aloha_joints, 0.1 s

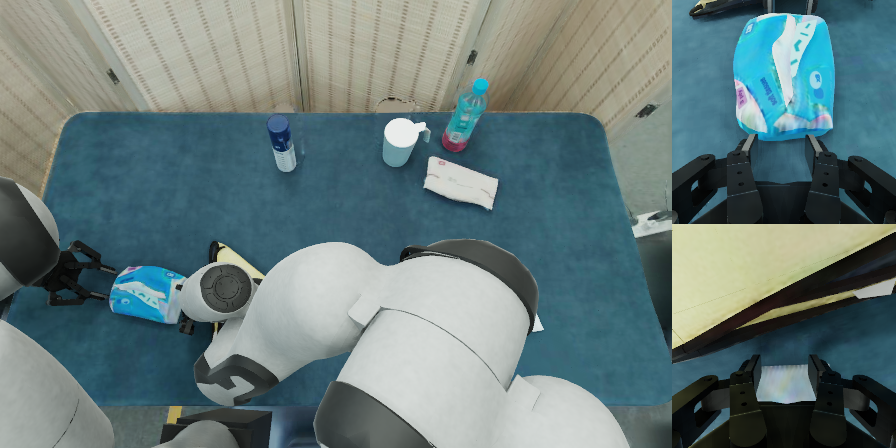R joints 41 38 18 -125 -10 187 118, 294 321 31, 8 45 -89, -98 18 1, 42. L joints 16 34 34 -124 -41 111 130, 321 518 31, -5 -60 -80, -100 9 0, 43. Camera 155 13 886, 36 2 -93, 6 -100 0
[0.283, 0.588, 0.587, -2.158, -0.712, 1.939, 2.266, 0.50, 0.715, 0.665, 0.319, -2.184, -0.167, 3.256, 2.063, 0.50]

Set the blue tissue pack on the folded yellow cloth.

[0.281, 0.601, 0.584, -2.161, -0.723, 1.968, 2.271, 0.51, 0.748, 0.691, 0.291, -2.149, -0.163, 3.257, 2.064, 0.50]
